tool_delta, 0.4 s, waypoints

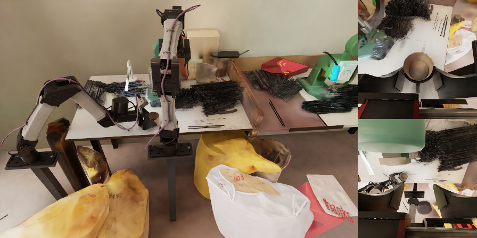R -20 502 923, -5 88 47, 100 1 7, 87. L -140 786 841, 88 25 40, 41 0 -91, 73. Camera 818, 0 68 73, 100 0 0

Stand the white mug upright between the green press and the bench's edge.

R500500500 L503500500500502500514
